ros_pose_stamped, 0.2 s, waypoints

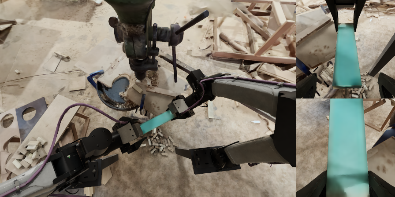R 201 -131 61, -26 71 -65, 93 36 2, 43. L 140 17 124, 32 -80 -51, -93 -36 -2, 72. Camera 86 -7 614, 34 -4 -94, -10 -100 1
right_pose: {position: {x: 0.2012, y: -0.1314, z: 0.0608}, orientation: {x: -0.510, y: -0.753, z: -0.243, w: 0.338}}
right_gripper: {position: 0.0435}
left_pose: {position: {x: 0.1399, y: 0.0174, z: 0.1243}, orientation: {x: 0.716, y: -0.494, z: 0.412, w: 0.271}}
left_gripper: {position: 0.0719}

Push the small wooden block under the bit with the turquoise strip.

right_pose: {position: {x: 0.1970, y: -0.1239, z: 0.0634}, orientation: {x: -0.511, y: -0.740, z: -0.246, w: 0.361}}
right_gripper: {position: 0.0332}
left_gripper: {position: 0.0709}
